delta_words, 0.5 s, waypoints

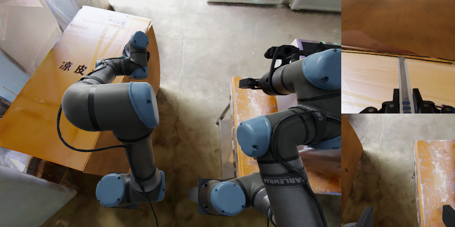R 315 531 346, 5 88 46, 100 -1 -8, 88. L -252 806 691, -41 85 32, -26 23 -94, 20. Camera 1052, 1 91 41, 100 -2 0

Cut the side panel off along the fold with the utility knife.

L left 29 up 4 near 104 tipnear 6 tipleft 2 close 20
